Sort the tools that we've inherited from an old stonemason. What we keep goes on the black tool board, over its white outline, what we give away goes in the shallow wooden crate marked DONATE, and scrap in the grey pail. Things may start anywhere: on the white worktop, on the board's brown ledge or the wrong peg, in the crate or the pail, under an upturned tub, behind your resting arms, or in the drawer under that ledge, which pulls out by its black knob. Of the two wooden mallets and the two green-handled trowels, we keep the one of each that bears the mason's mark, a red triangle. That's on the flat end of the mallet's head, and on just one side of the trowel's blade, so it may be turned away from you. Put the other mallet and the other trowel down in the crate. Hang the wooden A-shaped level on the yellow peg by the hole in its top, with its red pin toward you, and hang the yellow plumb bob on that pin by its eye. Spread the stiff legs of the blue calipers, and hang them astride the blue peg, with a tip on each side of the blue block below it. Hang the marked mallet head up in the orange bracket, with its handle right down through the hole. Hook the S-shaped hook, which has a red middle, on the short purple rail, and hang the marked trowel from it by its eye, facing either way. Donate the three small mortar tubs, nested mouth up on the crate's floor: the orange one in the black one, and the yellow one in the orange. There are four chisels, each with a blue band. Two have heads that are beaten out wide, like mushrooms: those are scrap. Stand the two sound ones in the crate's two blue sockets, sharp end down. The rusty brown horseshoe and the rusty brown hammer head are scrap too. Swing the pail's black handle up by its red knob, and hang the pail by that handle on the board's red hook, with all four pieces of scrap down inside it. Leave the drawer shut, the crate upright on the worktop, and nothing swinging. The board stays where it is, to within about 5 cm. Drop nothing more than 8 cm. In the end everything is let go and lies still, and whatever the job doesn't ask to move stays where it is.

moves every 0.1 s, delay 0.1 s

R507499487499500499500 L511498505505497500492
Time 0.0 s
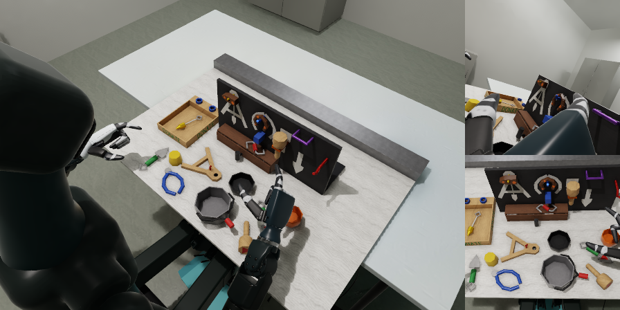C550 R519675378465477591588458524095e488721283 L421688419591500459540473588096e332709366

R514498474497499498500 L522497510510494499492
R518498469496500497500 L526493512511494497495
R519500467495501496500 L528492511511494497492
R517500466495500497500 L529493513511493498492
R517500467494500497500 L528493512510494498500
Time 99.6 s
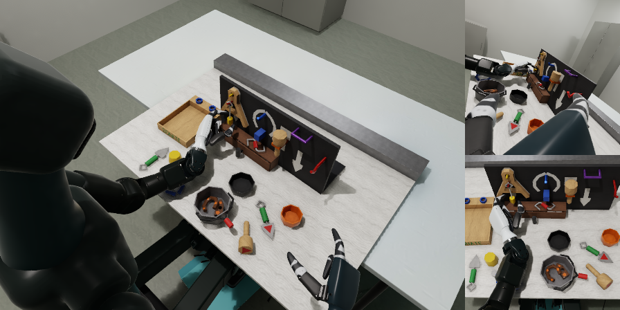C550 R546669328467506594587464533095e502697238 L498705460594499534466479592045e420708383

hold
hold
hold
hold
hold
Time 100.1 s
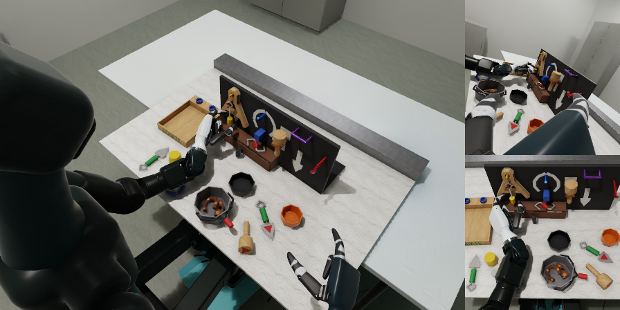C550 R546669328467506594587464533095e502697238 L498705460594498534467479592045e420708383

hold
hold
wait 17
L491494495
L482488490
L475486487502501501500
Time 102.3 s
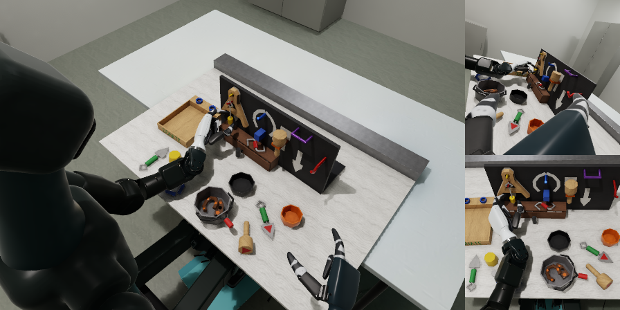C550 R546669328467506594587464533095e502697238 L496703459594499534467479592045e418709383

L473489487503501502500
L469493488508503508500
L468496488513506514500
L466501489516507518500e456516497
L466505491518506519500e457513496
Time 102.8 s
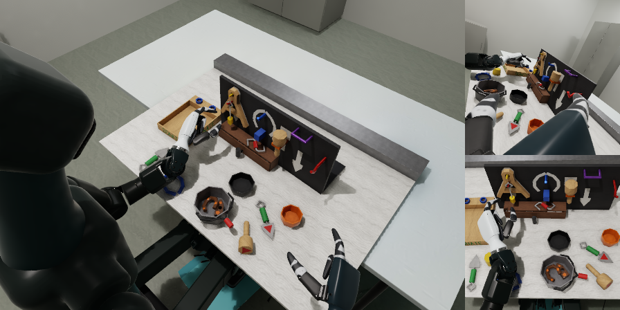C550 R546669328467506594587464533095e502697238 L485697453596507528477463590045e403717381

L468508491517506517500
L470509492518506517500
L472508491519506517496e458503505
L475508490519507518500e460501504
L475509491518507517500
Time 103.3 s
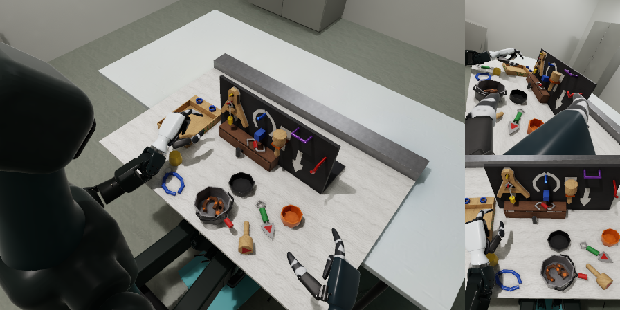C550 R546669328467506594587464533095e502697238 L472699448593527523502432574045e383719383

L474508493519506517500
L475508493520507517500
L477508490520508517500
L477507491520508518500
L477507491519508518500
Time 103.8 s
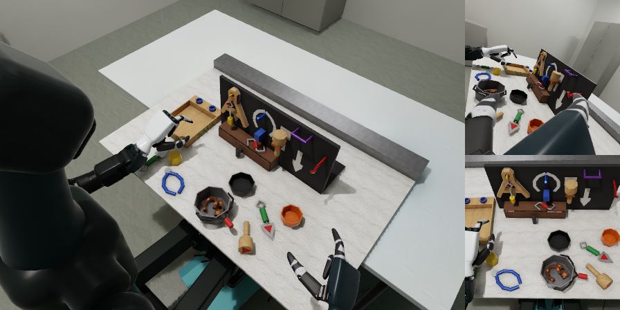C550 R546669328467506594587464533095e502697238 L461701445586545526530417546045e365716389

L477507491519509517500
L477508491519509517500
L477508491519510517500
L478508491518510517500
L477508491518510517500
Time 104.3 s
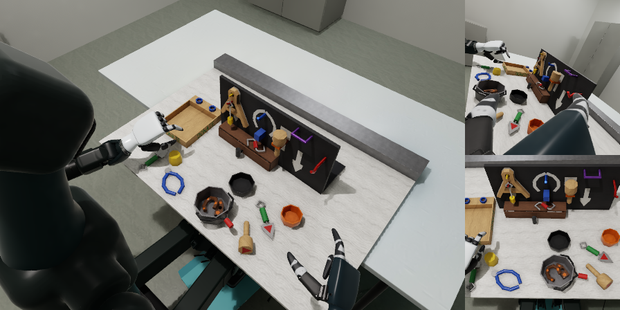C550 R546669328467506594587464533095e502697238 L451704441575558532558419512045e348705397

L477508490518511517500e469463521
L477508490518511517500e471459522
L477509491519511518500
L478507491518512517500
L478507491517513517500
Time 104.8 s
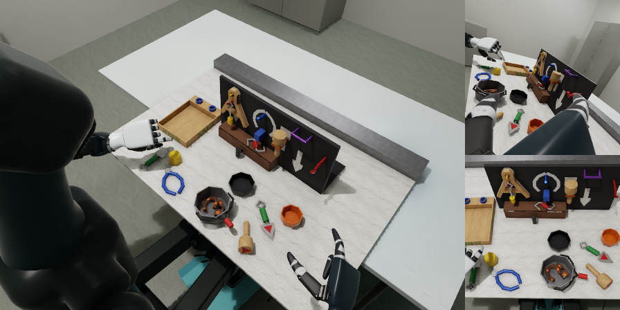C550 R546669328467506594587464533095e502697238 L441707437563567540577440478045e335689405

L477509491517513518500
L477508491517513517500e486456517
L478509491517513517500e490456517
L478510492517513517500
L481511494516512516500
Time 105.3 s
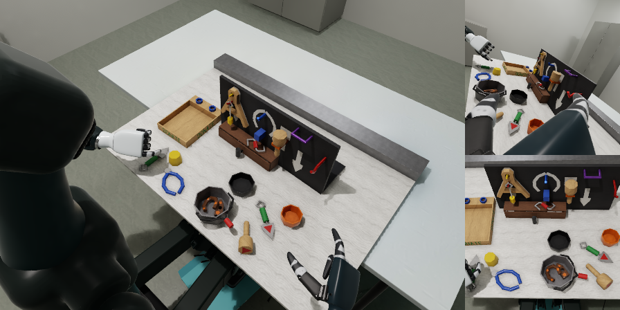C550 R546669328467506594587464533095e502697238 L431712433552570548582475448045e329673411

L483514495515512515500
L492519500509508510500e506487510
L500522504504504506500e511498510
L502515505502502503500
L503505503
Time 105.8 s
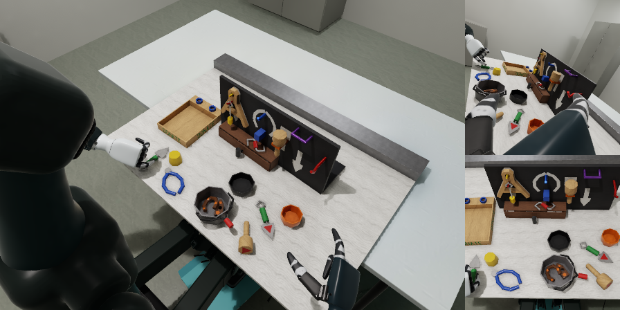C550 R546669328467506594587464533095e502697238 L426720432546571554576500435045e329666415

L502500500
hold
hold
hold
L502507502
L504514503
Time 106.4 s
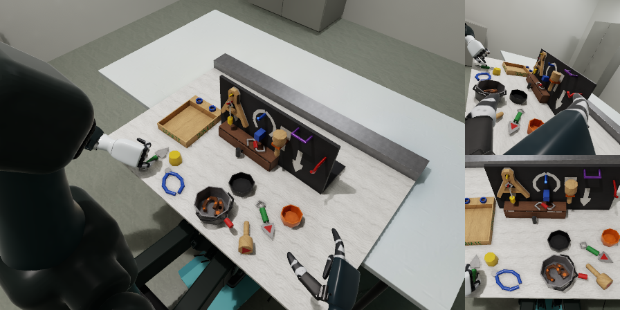C550 R546669328467506594587464533095e502697238 L426721433546570554576500435045e331667415

L505516504
L505514503
L504510503
L503507502e506499505
L501503501e504496505
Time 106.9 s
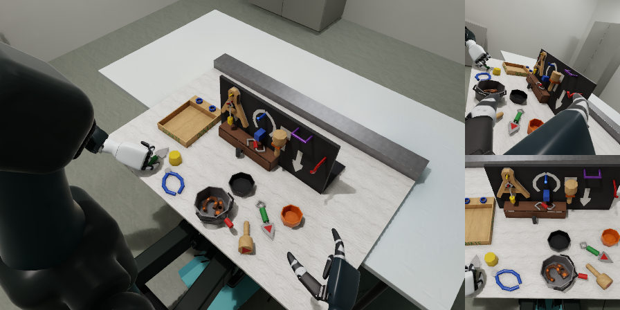C550 R546669328467506594587464533095e502697238 L428726434547570554576500435045e333671416

L499503500
L499502500500499501460
L499502501500499501460
L499502500499499500482
L499501500499500500486
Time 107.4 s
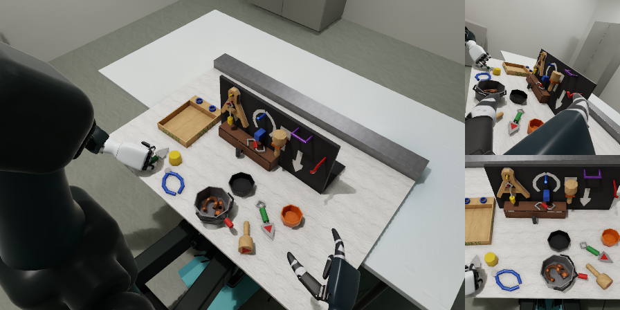C550 R546669328467506594587464533095e502697238 L428727435547570554576500435017e334670417

L500501500500500500486
L500501500500500500486
L500489500
L500477500
L500468500
L501463503
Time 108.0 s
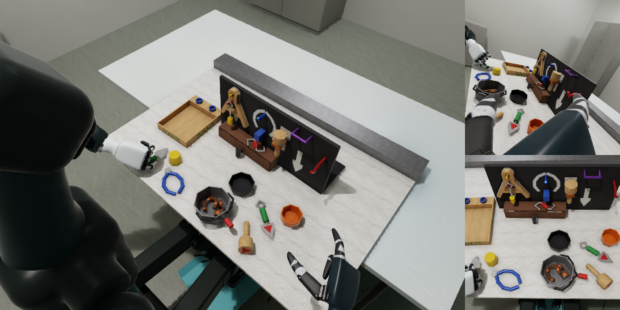C550 R546669328467506594587464533095e502697238 L428724433546572552576499435017e333668417

L501475503e498478505
L501488503e500487504
L500496502
L501496501
L501496501
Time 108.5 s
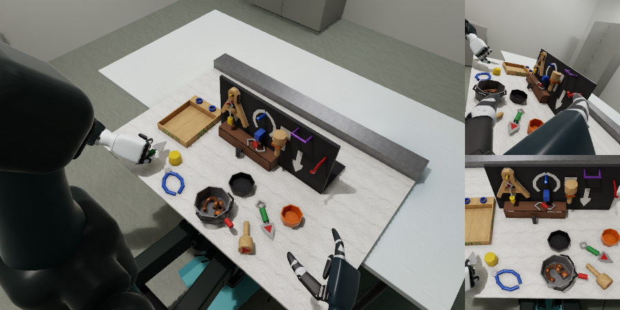C550 R546669328467506594587464533095e502697238 L428717434546571553576500435017e332661419

L502496501
L501497501
hold
hold
hold
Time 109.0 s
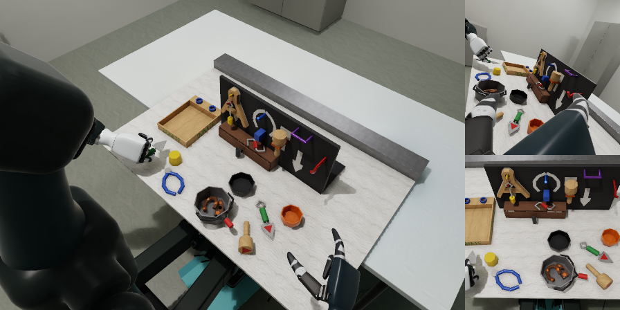C550 R546669328467506594587464533095e502697238 L428716434546570554576500435017e333661419

hold
L509497512499494499490
L518494524498489498490
L521493525498489497490
L523492526498489497490
L523493528497488497490e522501513
L523492527497489497490e522497514
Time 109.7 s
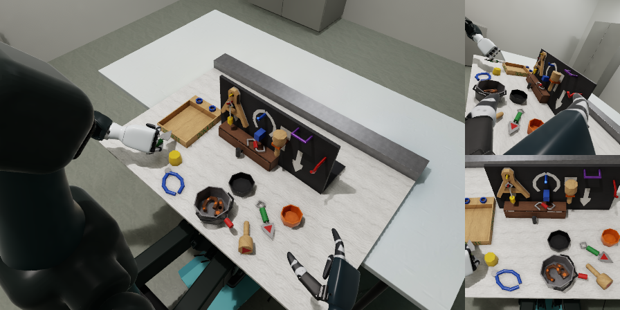C550 R546669328467506594587464533095e502697238 L435713444539572558586495449017e338664421

L523491528498489498490
L525491529498488499490
L524492526498489499490
L525491526497489499490e527497513
L525491528497488499490e530493514
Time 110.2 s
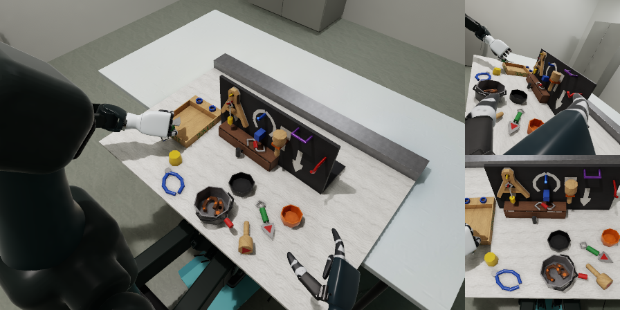C550 R546669328467506594587464533095e502697238 L445711458527574561595490469017e348665426

L522491525499490499490
L524491525498489500490
L525495527496486501490
L521496519497490501490e530491510
L519498514497491502490e529487509
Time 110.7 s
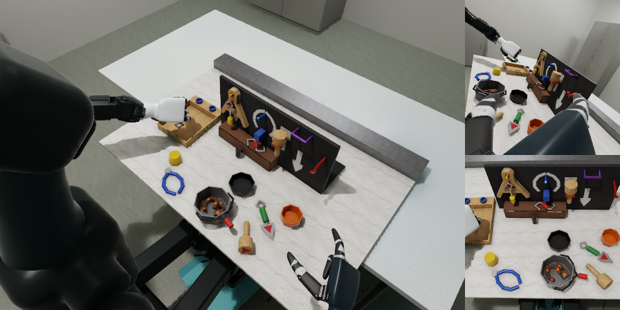C550 R546669328467506594587464533095e502697238 L454708470513578561599490492017e361664431

L516501518497490505490
L513508515498492503490
L511515505499497501490
L504524500e511504500
L500526499e508503500
